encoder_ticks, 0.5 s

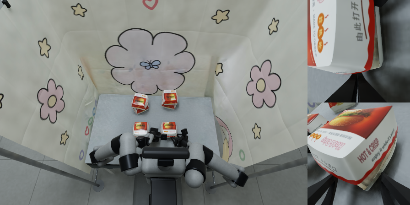R joints 33 75 -20 -132 47 -6 -6, 287 -112 36, 62 65 -44, 53 -76 -38, 61. L joints -5 53 -63 -126 -35 29 -17, 313 2 31, 43 -52 -73, -85 4 -53, 0. Camera -169 44 1326, 51 1 -86, 2 -100 0
2426,2902,1819,549,2582,1976,1977,61,1993,2653,1336,618,1648,2373,1856,0

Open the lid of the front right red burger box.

2388,2938,1817,545,2814,2028,1902,65,1991,2653,1338,617,1654,2366,1851,1
